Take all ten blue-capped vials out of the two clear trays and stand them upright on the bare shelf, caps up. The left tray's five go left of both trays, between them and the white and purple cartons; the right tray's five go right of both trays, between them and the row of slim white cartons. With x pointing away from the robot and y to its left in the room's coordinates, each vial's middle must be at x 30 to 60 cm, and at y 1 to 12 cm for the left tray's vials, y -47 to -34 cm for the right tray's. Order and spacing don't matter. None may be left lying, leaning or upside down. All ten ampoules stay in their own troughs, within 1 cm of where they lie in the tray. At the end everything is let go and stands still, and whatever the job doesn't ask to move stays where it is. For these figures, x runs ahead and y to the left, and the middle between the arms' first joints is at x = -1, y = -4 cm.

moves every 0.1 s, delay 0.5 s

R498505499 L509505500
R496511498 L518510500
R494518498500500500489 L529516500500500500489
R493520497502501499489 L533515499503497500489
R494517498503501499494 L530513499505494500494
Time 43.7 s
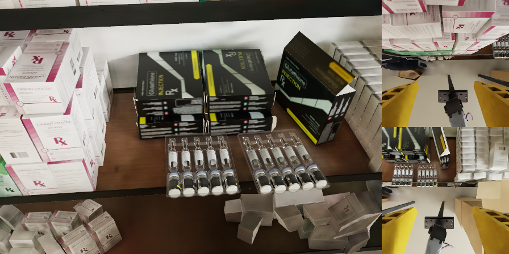C545 R583562326495589545599500511093 L406563311495588547600502507093

R495517500503502499492 L528513502505491500492
R495517502503502499492 L527514505505489500492
R494520502503502499495 L529515506504489500500
R497512502503503499500 L516508506505488499500
R497512502504503499491 L516508507505487499492
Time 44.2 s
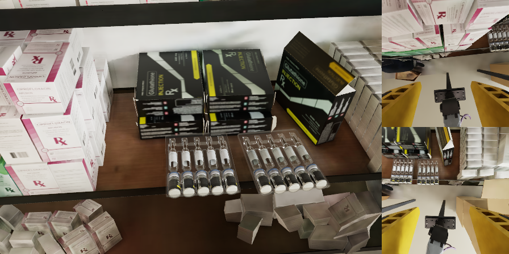C545 R581569324493590542599501513083 L418570311500590543600501498083

R497513503503503499492 L521511509505488499492
R494520502502503499500 L532517507504492499495
R497513503502503499500 L522511507504492499500
R497513504503503499492 L521512509504491499492
R498514505503504499492 L525513510504491499492
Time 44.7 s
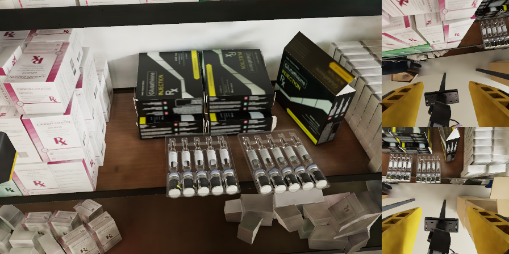C545 R578577323493590542599501514073 L431577310499590543600502498073

R495519503502503499495 L533517508503494499500
R497513503502503499500 L523511507503494499500
R497512505503503499491 L523511509503493498492
R497514506503503499491 L526512509503494498492
R495519506502503499495 L535518508502495499500
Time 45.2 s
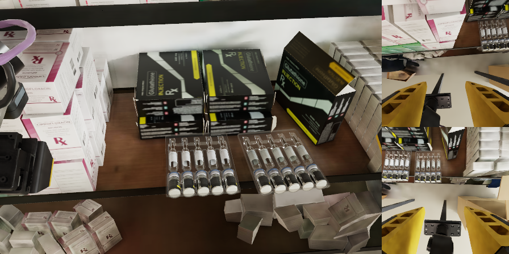C545 R576585323493591541599501514062 L442584311496590543600503501061

R497513505502503499500 L525514507502496500500
R497512507502503499492 L525514508502495499492
R497514508502503499492 L527513509502495499492
R495520508501503499495 L535518509501497499495
R497515506501503500500 L526512508502497499500
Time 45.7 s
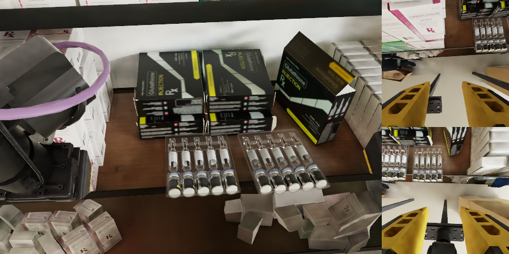C545 R573593323494591540599501514051 L454591313496590542600503503051

R497514509500503500492 L528508511502497497492
R496515511500503499492 L532507512502497497492
R494521512498502499495 L540512513500497498500
R496517509 L533507511501498497500
R497515511499503499492 L533506512500498496492
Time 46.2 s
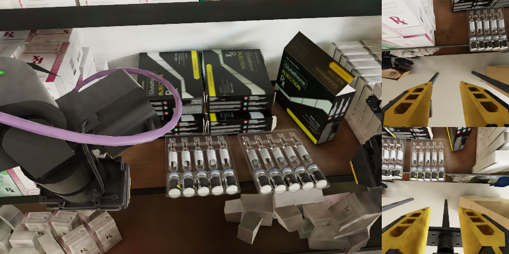C545 R570600324494592538599501514043 L466600315494592539600505504043

R496516513499503499492 L535505513499498496492
R494518515498502499495 L543510515498498496500
R497515511 L533509510498499497500
R497513513498502499495 L531509510496499497495
R496512516498502499495 L534507513496499497495
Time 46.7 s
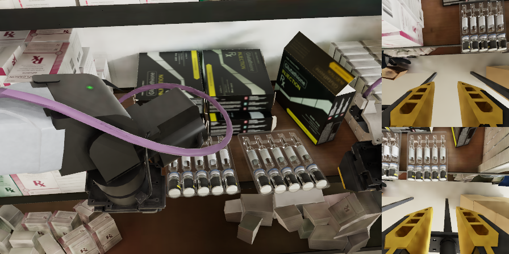C545 R568607327494594535599501514034 L476607319492592537600506505034

R494516519496502499500 L541510518495499497500
R496511515 L528510512495499498500
R496504518499502499500 L523509513494499499500
R497499520500501499500 L520505515494498499500
R496500521499501499500 L521504519494498499500
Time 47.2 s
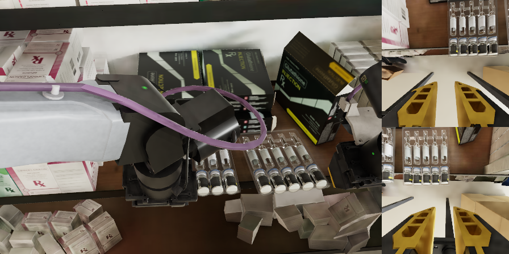C545 R566612331494595531599502513024 L488613324494594535600504506025

R496499519499501499500 L513507515493499501500
R497498516 L506508509493500503500
R497497514500501500500 L503505506494501504500
R498496512 L501503505494501504500
R498496510499501500500 L500502505494501504500
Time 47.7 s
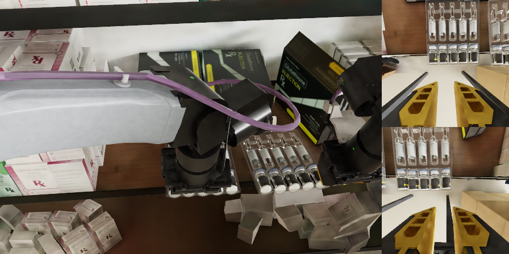C545 R564618335496597524599501513023 L501616331498595531600500506023

R498496510 L498502506494501504500
R498497509 L497503505494501504500
R499497507498501500500 L497504504494501504500
R499497506 L497504502495501504500
R499497505 L496503500495501504500
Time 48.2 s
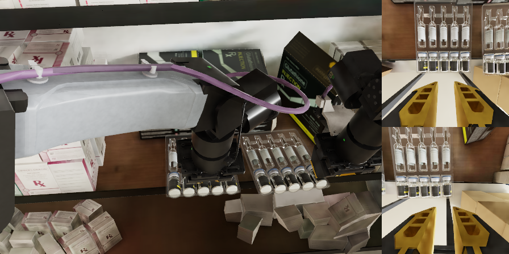C545 R563619339496598521599501513023 L506618336500596528600498508023

R499498502 L495502499496501504500
R499498501 L494502499496501504500
R499498501 L494502499496501503500
R499497501 L494502499496501504500
R500498500 L494503498497501504500
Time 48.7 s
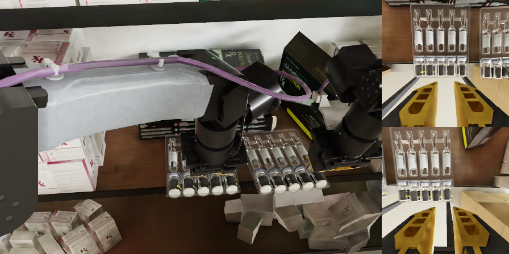C545 R563619342496598521599501513023 L507619339500597525600498508023

L495502498497501503500
R500500497 L496502497498500502500
R500500498 L498501499
hold
hold
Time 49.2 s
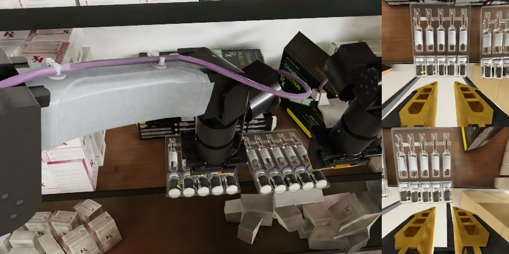C545 R563618343496598521599501513023 L507619340499597524600499507023

hold
hold
hold
hold
R498505502498499500500 L501504505497500499500
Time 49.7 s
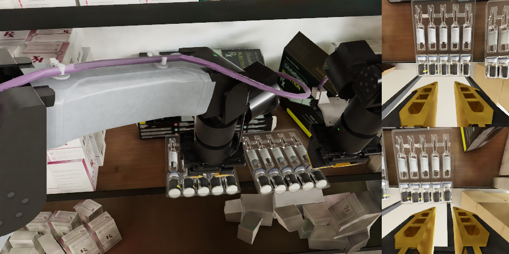C545 R563618343496598521599501512023 L506619339497598522600502507023

R495509505495499500500 L502509509495499499500
R492515509492499500500 L504516513490499498500
R490517511490499500500 L505520512487500498500
R490514508492499500500 L505517508488501498500
R490512506493499500500 L505513503488502498500
R491509504493499501500 L505509499489503498500
R491508504493499501500 L506507499490503497500
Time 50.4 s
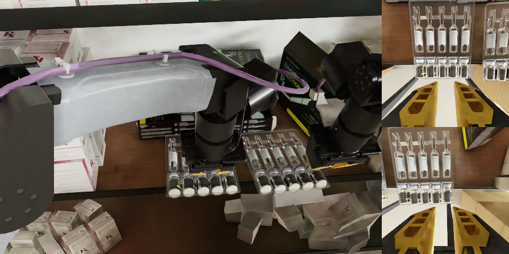C545 R562620344497598517599501512023 L507620342498598519600500508023

R492508502494500501500 L504508498491503498500
R493507499494500501500 L502508497491502499500
R493506499494499501500 L503506498492502499500
R493506500494499501500 L504504498492502498500
R493506500494499501500 L503504497492502498500
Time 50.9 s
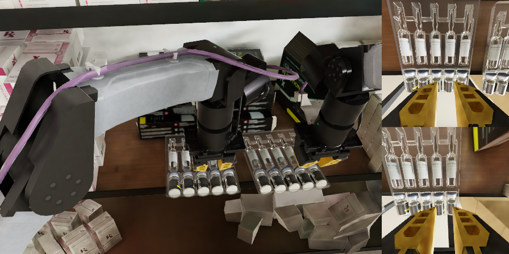C545 R559625349499600508599500512023 L509626348502600508600497509023

R494505497495499501500 L501503496494502499500
R495503494496499501500 L499503494495502500500
R496502493497499501500 L499502493496502501500
R496502493497499501500 L499502494497501501500
R496502494497500501500 L499502495
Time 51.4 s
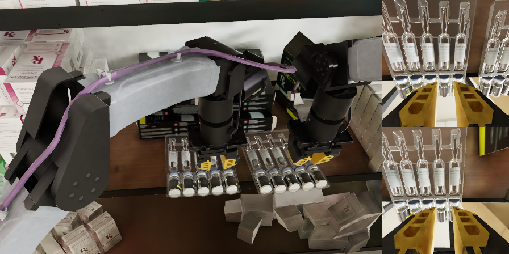C545 R558627352499600503599501512023 L511628350506600501599494509023

R496502494497499501500 L499503495
R497502495 L499503495
R498502496 L500503496
R499502497 L500502498
R500501498 L500502498
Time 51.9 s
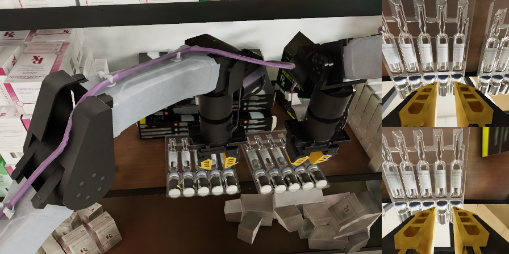C545 R557628352499600501599501512023 L512628350507600498599493508023

hold
hold
hold
R500503497498500501500 L499504498499500500500
R499505494496500501500 L499507497498500501500
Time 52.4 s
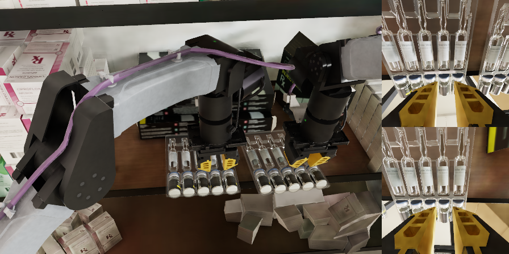C545 R556628351498600499599502513023 L511628349506600496599494508023

R500507494495500500500 L499513497497500502500
R501508495494500500500 L498516497497500502500
R501508497495500499500 L498517497497500503500
R500507500496500499500 L498513498498500502500
R500505502 L499509499
R500505503498500500500 L499508499
R500505502 L499508499
R500506502 L499507499
R500506502 L499507499
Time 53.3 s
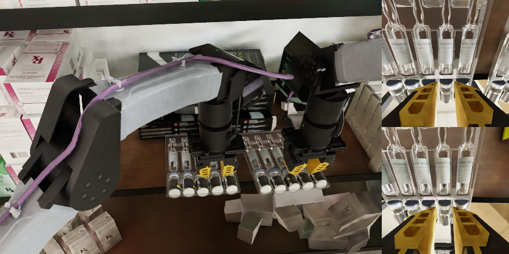C545 R556632349498600492599502512023 L511633348504600492600496508023

R500507502 L499507499
R500507502 L499507499
R500507502 L499506499
R500506501500500500489 L499505499499500501489
R501506501500500500489 L498504498499500501489
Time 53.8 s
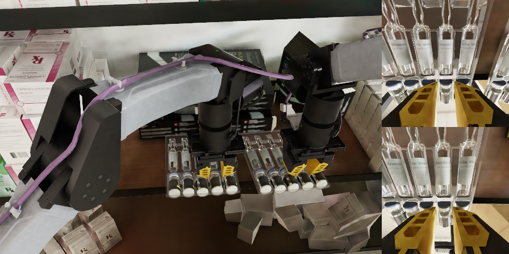C545 R556633349499599490599502512023 L511633348504600492600497508023

R500504501500500500491 L499495499500500500492
R500502501500500500491 L500486500501500498492
R500499503501500500491 L502475502503500496492
R500496503502500501490 L504464504505500494490
R500493504504500501490 L505463503505500494490
R500491505505500501490 L505463503505500494490
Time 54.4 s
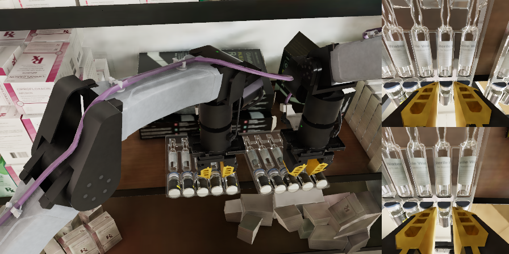C545 R556633349499599490599502512021 L511633348504600492600496508021

R499488506507500502490 L505463503505500494490
R499485507509500502490 L505462504506500494490
R499482508512500502490 L507459505507501493490
R499479509514500503490 L510457507509501492490
R500478509515500503490 L512455509513501491490
R500478509516500502490 L513453511517501490490
R500478510516500502490 L513453512521501491490
R500477511517500501490 L513456514524500492490
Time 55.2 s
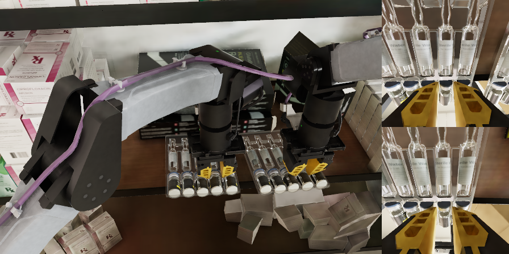C545 R556632349499600491599502512021 L511633348504600492600497508021

R500480511515500501490 L511464514522500493490
R500483509512500501490 L508472514518499494490
R500487507510501500490 L505477515514498495490
R501488505510501500490 L503478514513497495490
R501487505510501500490 L502477513512497495490
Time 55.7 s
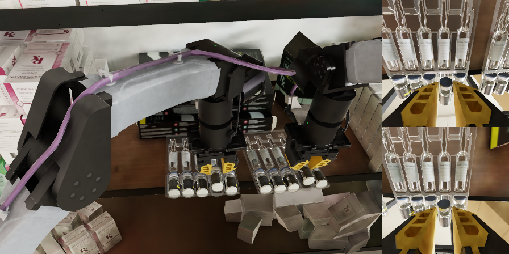C545 R556627350496600502599504513021 L511628347506600498600494506021

R501487506509501500490 L503475513511497495490
R501487508509501500490 L506473514511497495490
R501489507508501500490 L506473513511497495490
R501489507508501500490 L506472513511497495490
R501489507508501500490 L506472513511497494490
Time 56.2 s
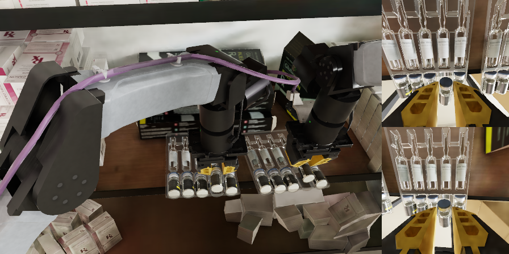C545 R556626349495600506599505513021 L511629347505600506600495504021

R501490507507500500490 L507473512510498494490
R502494505505500499490 L506474510509498494490
R502498503 L506479507507499495490
R502501501 L503489504504499497490
hold
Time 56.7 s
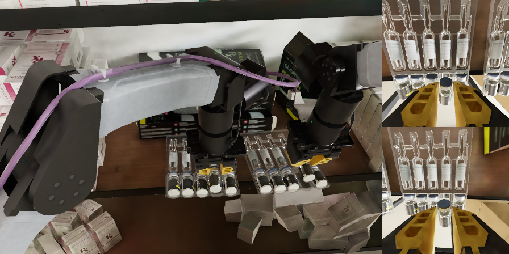C545 R556624350494599509599505513021 L510629347504600507600496504021

L500506499
L499506498
L500505499
L500505499
L500504499
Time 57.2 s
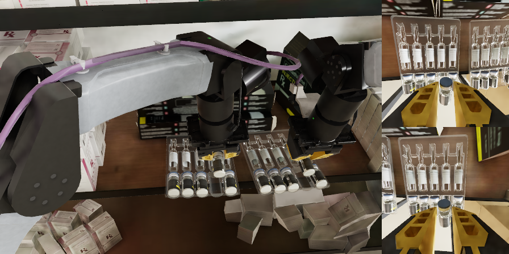C545 R556622351494599515599504513021 L512621351509598517599490506021

L500504499
L500504499
L500504499
L500504499
L500504499
L500504499
L500503499
L500503499
L500503499
L500503500
R502495504504504498490 L493496509506499502490
R503490509509507496490 L486489518513497502490
R504484514516510495490 L475482524519495503490
R504479519521512495490 L468468530524494502490
R504481518518510496490 L478455529523496498490
R505483520518510496490 L473452533525495497490
R507487521519510496490 L467459534525495498490
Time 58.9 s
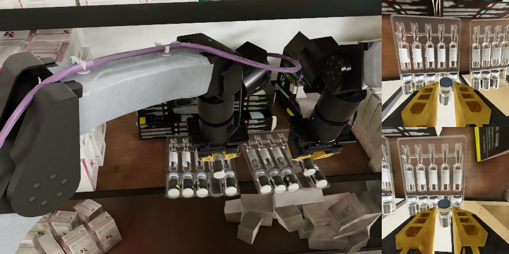C545 R556622351495599515599503512021 L511622351508598518599491506020

R508488519518509496490 L463468530522496501490
R510485521520509496490 L462469532523495501490
R512483524522509496490 L462468534525495501490
R512484522521508496490 L465469530524495501490
R517484525523508496490 L464467532526495501490
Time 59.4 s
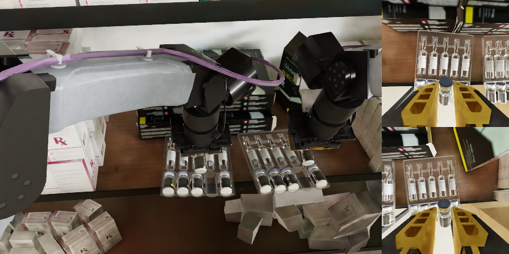C545 R556618355503594533600496503021 L501621354500594534599496509020

R520482528526508497490 L463467535528495502490
R517483525522506498490 L470468530524496501490
R527481526523507497490 L472468530525495501490
R537480528524508496490 L474469530526494501490
R540482524523509495490 L474471526524494502490
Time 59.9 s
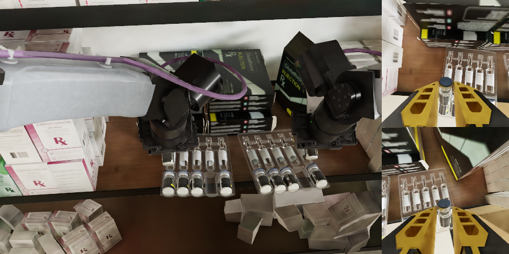C545 R560617358511587548599491494021 L485621359491586550599501515021

R542481525525509494490 L473471528526493502490
R542479526528509494490 L474470530529493502490
R534478524525508495490 L480468526526494501490
R533477524526509494490 L483468527527493501490
R533479526527510493490 L485468529528493501490
